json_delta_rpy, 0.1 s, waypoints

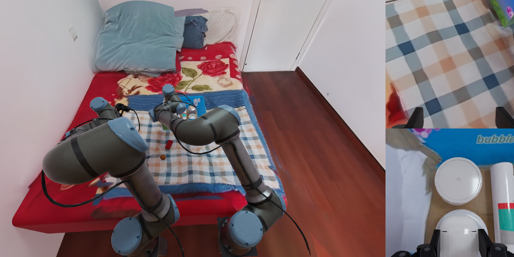R 816 90 101, 30 -1 -95, -2 -100 0, 46. L 601 370 194, 29 -12 -95, -39 -92 -1, 82. Camera -95 -42 987, 65 -1 -76, -5 -100 -3

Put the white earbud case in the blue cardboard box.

{"right": {"position": {"x": 0.0, "y": 0.0, "z": 20.0}, "rotation": {"roll": 0.0, "pitch": -0.1, "yaw": -0.1}, "grip": 0.61}, "left": {"position": {"x": 0.8, "y": -0.2, "z": 0.0}, "rotation": {"roll": -0.1, "pitch": -0.1, "yaw": 0.7}, "grip": 0.95}}
